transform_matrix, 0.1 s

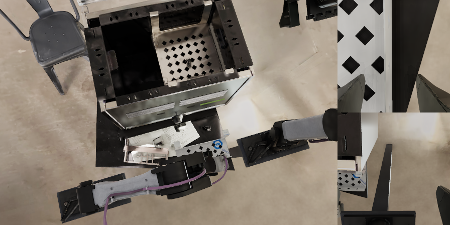R 275 -353 579, 46 1 -89, 0 -100 -1, 87. L -12 -94 31, -2 -63 -78, -100 5 -2, 47. Camera 22 53 1121, 20 -6 -98, -28 -96 0
right matrix: 0.890 -0.005 0.456 0.275 -0.010 -1.000 0.009 -0.353 0.456 -0.013 -0.890 0.579; gripper: 0.087
left matrix: -0.054 -0.998 -0.017 -0.012 -0.774 0.052 -0.631 -0.094 0.631 -0.021 -0.775 0.031; gripper: 0.047

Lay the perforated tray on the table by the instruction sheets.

right matrix: 0.890 -0.005 0.457 0.275 -0.010 -1.000 0.009 -0.353 0.456 -0.013 -0.890 0.579
left matrix: -0.047 -0.999 -0.024 -0.013 -0.772 0.052 -0.634 -0.092 0.634 -0.012 -0.773 0.042; gripper: 0.048
